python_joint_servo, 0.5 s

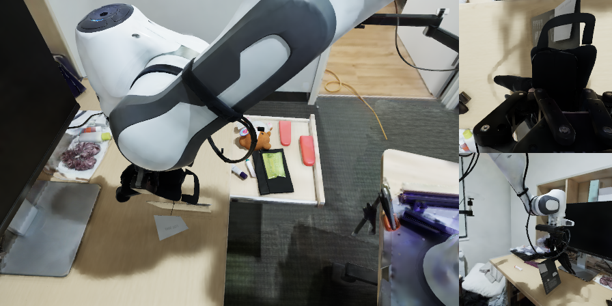R joints 1 22 2 -113 -1 136 -6, 613 31 198, 0 0 -100, -18 98 0, 37. Camera 371 316 723, 19 -59 -78, -95 -31 0
arm.servo_j([0.015, 0.384, 0.039, -1.972, -0.021, 2.373, -0.099])
arm.gripper.move(0.037)

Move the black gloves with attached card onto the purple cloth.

arm.servo_j([0.100, 0.451, 0.064, -2.010, -0.048, 2.476, 0.049])
arm.gripper.move(0.000)
